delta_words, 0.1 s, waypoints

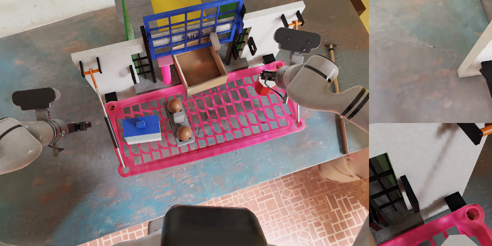R 258 759 369, 8 89 44, 99 0 -17, 27. L -316 816 238, 1 93 35, 99 -5 10, 49. Camera 992, 0 96 29, 100 0 0

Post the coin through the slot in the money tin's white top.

R down 23 away 11 tipaway 0 close 27 L right 0 tipaway 0 open 1
